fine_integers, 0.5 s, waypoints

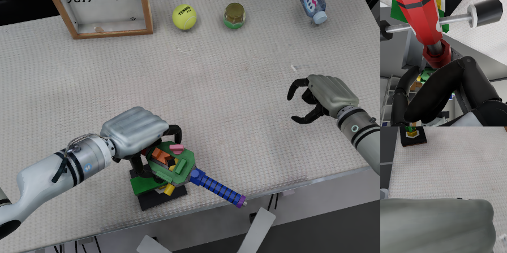R 375 -237 84, 9 70 -71, 99 -12 0, 41, tips -18 93 115, -33 127 135, -29 87 77, -41 86 60, -60 81 54. L 305 79 161, -55 -42 -72, 62 -79 -1, 73, tips 22 81 127, 42 141 142, 36 84 80, 49 85 63, 64 81 53. Camera 154 62 770, 31 -8 -95, -22 -98 0
37468,-23658,8359,-18872,-16649,-7764,4115,-1826,9261,11538,-3273,12714,13542,-2865,8696,7748,-4089,8604,6006,-5985,8058,5430,30456,7906,16094,25671,8887,-10329,7284,2232,8099,12654,4239,14095,14155,3552,8420,8036,4858,8541,6338,6411,8108,5308

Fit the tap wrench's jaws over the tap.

37482,-23660,8381,-18872,-16648,-7765,4824,-1814,9295,11496,-3272,12658,13532,-2865,8696,7747,-4089,8604,6006,-5985,8058,5429,30160,9849,15421,26853,8193,-10250,2826,2250,8027,12707,4239,14084,14155,3551,8420,8035,4857,8541,6337,6415,8106,5317
